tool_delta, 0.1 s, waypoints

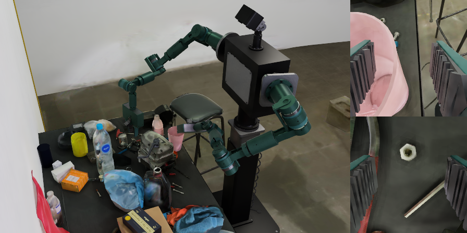R -247 1339 1792, -4 100 -3, -64 -1 77, 48. L 51 1272 1717, -37 63 69, 93 20 31, 40. Camera 1391, 0 56 83, 100 0 0

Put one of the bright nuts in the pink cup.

R502500504500500500494 L500501492500500499501
